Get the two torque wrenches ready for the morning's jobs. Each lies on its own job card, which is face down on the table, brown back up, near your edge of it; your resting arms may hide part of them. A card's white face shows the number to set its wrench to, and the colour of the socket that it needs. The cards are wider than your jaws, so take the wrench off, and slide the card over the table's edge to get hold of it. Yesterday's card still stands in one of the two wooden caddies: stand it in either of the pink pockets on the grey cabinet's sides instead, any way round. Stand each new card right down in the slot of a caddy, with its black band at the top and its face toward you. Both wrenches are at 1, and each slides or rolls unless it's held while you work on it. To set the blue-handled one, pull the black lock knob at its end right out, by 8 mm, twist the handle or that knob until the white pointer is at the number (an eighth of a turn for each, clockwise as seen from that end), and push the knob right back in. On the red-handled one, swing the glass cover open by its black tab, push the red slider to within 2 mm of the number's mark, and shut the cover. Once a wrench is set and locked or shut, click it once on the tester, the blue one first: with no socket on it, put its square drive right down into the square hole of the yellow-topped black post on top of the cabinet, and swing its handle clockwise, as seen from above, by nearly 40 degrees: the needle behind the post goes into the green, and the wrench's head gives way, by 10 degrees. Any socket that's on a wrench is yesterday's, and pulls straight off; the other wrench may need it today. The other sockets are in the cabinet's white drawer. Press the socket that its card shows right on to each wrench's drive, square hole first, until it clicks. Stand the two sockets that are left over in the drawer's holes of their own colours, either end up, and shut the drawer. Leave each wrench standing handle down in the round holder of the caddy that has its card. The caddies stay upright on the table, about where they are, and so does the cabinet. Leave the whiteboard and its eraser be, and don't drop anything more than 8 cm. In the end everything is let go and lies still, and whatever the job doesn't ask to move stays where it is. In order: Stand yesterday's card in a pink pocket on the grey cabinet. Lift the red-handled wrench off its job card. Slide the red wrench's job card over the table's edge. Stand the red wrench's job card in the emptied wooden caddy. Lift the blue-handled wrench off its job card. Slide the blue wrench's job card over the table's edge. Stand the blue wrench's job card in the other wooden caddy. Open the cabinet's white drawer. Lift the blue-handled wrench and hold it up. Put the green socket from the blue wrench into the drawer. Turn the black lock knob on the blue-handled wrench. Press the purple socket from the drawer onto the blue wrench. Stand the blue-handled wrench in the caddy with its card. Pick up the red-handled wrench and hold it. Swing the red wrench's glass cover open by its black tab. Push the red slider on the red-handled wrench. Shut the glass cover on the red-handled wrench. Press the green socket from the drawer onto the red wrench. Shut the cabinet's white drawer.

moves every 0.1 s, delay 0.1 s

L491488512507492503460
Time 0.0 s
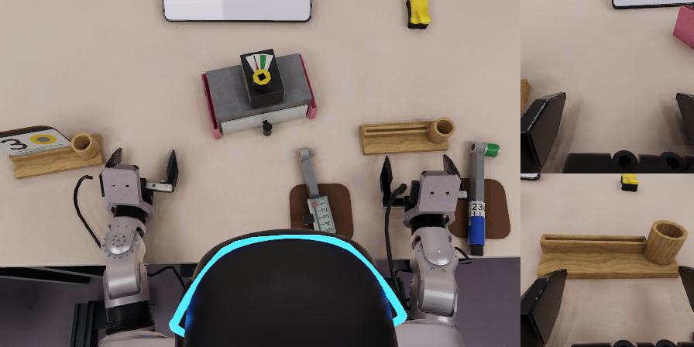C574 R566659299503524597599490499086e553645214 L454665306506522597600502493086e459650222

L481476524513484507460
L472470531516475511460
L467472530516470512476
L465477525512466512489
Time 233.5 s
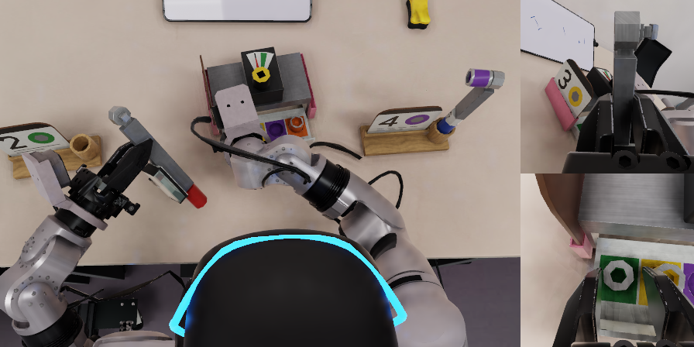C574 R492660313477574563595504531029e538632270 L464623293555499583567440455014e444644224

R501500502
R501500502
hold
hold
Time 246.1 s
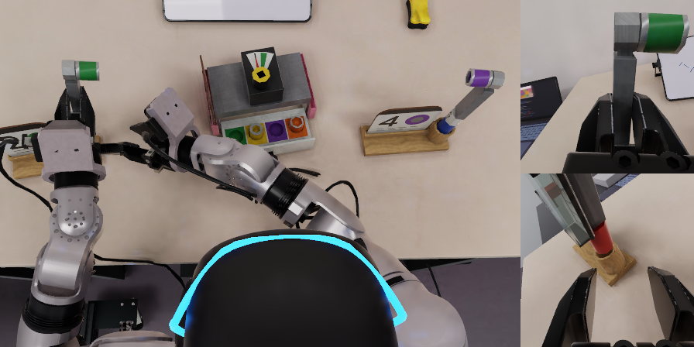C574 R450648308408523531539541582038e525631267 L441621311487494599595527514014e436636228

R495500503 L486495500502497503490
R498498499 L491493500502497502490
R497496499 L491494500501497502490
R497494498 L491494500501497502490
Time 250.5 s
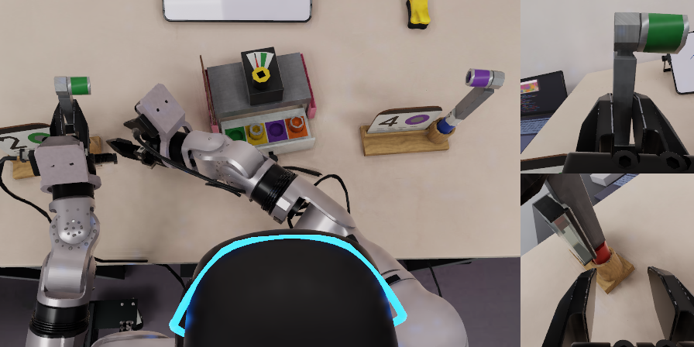C574 R448648309408524532539539583038e522629268 L437627309484492598595524518014e438638223

L491499499502500493490
L491499499502500492490
L491500499502500492490
L491500499501500492490
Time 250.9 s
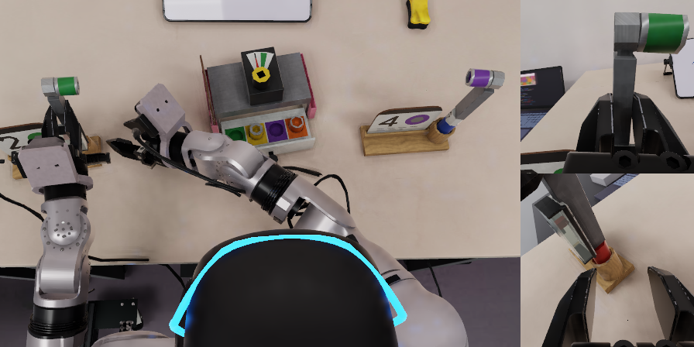C574 R448648309408524532539539583038e522629268 L434628309483491598597516518014e439639223

L492500499501500493490
L492500498501500493490
L492501498501500493490
L492501499502500493490
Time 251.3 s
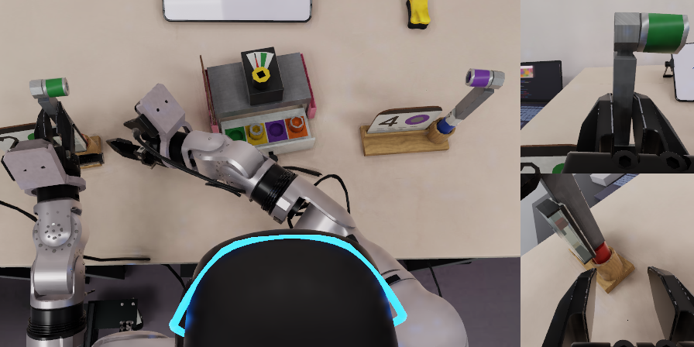C574 R448648309408524532539539583038e522629268 L432628309482492598598509519014e439639222

L493503499501500494490
L495504500501500495490
L497503500501500497490
L498504500501500497490
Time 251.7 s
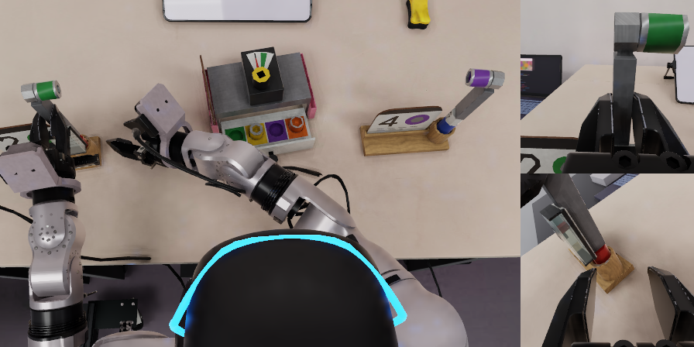C574 R448648309408524532539539583038e522629268 L430629308481492598598503520014e440640222

L499505500501501497490
L499505500
L499505500501501498490
L499506500501501497490
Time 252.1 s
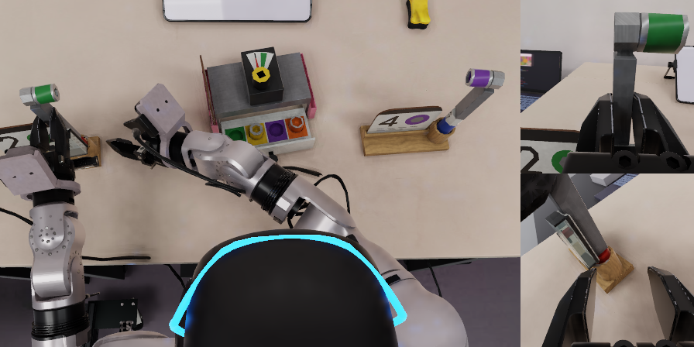C574 R448648309408524532539539583038e522629268 L429631308481492598598499519014e441641222

L499505500
L501502500
L501502500
L501502500
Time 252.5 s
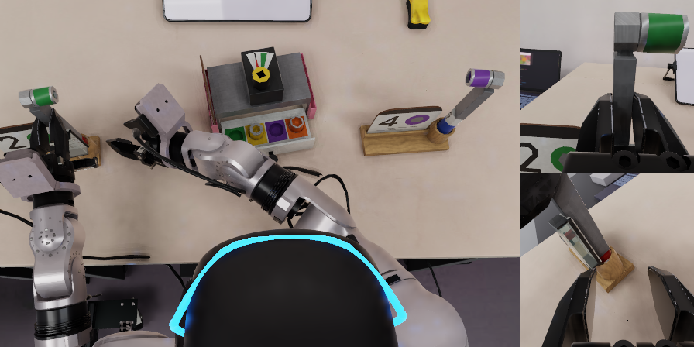C574 R448648309408524532539539583038e522629268 L428632308481491598598497519014e442641221

L501502500
L501502500
L501502500
L501502500
L501502500
L501502500
L501502500
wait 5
R506493494495498512463 L501501501499500500526
R513486489491495523463 L500501501499500500526
R522474484491493534477 L499499500500499500520
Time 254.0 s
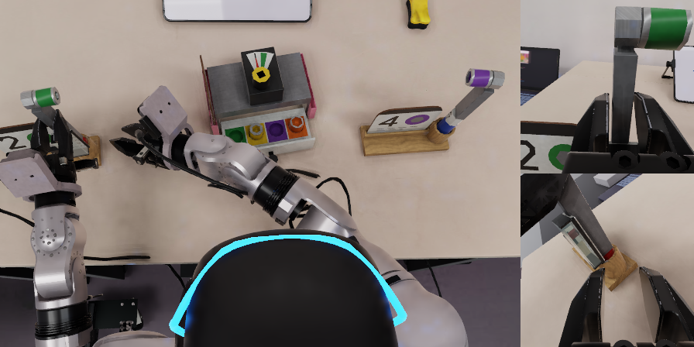C574 R449648308406520529535545582015e523631267 L429633308481492598598497518027e442641221

R527467484493493538500 L498496500
R537460482501496540500 L501497485
R546456482508499540500 L504498470
R554458482520505532500 L506497461
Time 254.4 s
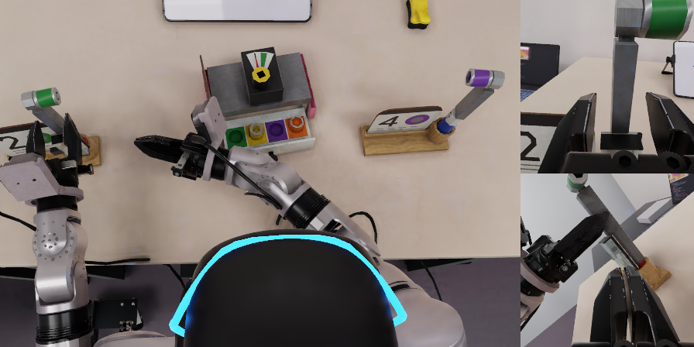C574 R461642302405480524507560579000e533640260 L429635305481494598598497519038e443641218

R557460482528510526500 L508493461504501501500
R553469481534515513500 L506492476504501501500
R548477481536519505500 L503492491503501501500
R540485483536521495500 L501494500
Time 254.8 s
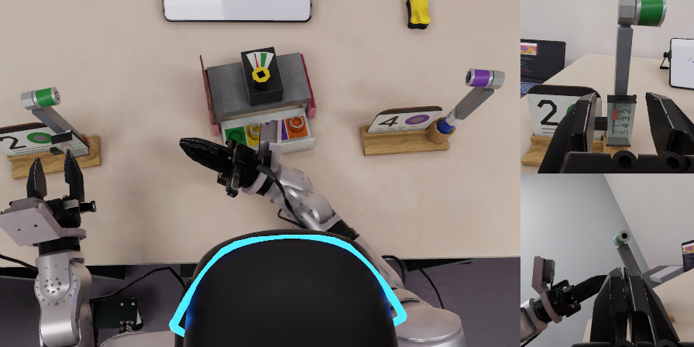C574 R479632297418449524505535593000e542647249 L431635294480493598598497520038e447639207

R534489484535522490500 L500498500
R529497488532523484500e516503477 L501498500
R526503490529524482500e515502475
R525513496523525477500
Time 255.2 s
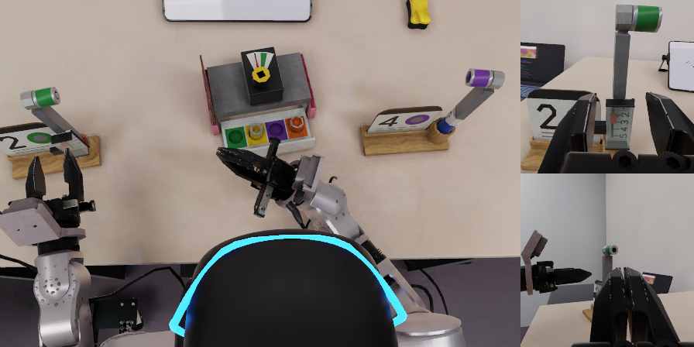C574 R492630293417450525532494595000e549648241 L431634294481492598598497519038e447639207

R525520500518526473500
R528529508507526471500
R531535514499527471500
R536541518487526476500
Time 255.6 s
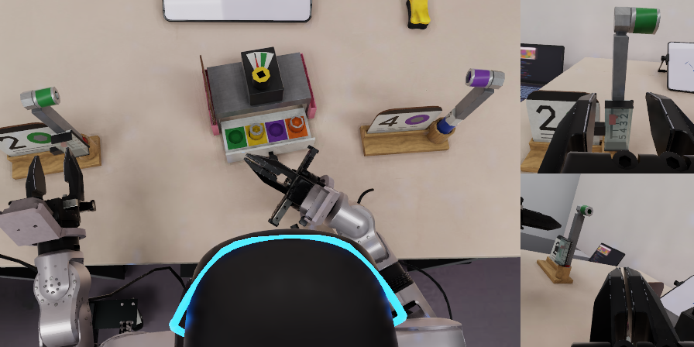C574 R501637293414471543551464578000e555647232 L431634294481492598598497519038e447639207

R539544519478526481500
R538544516470522489500
R535544512466518495500
R526537507467514501500
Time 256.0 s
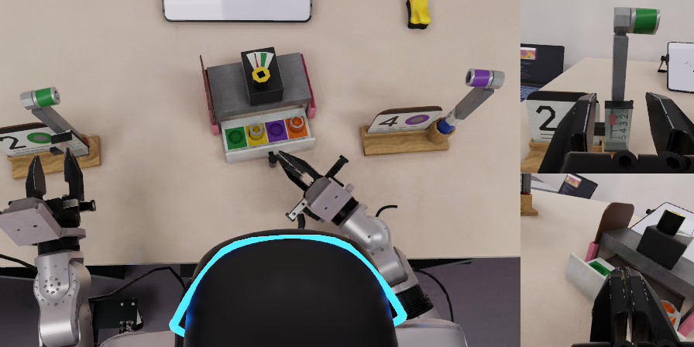C574 R513650298427504569565470570000e558646226 L431634294481491598598497519038e446639207

R517531502470510504500
R510524500475507505500
R506521499478505505500
R504514498486503503500
